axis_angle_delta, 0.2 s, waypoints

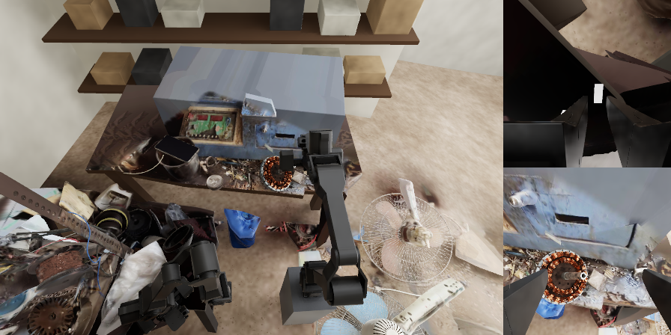R 348 -151 279, 77 0 -64, 0 -100 -1, 86. L -15 339 -48, 13 12 -98, -65 76 0, 17. Camera -174 36 981, 57 -1 -82, -6 -100 -3

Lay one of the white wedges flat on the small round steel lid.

right gripper: 8.6
left position: 0.1 0.2 -0.2; rotation: -0.46 0.25 0.85 0.1; gripper: 1.7
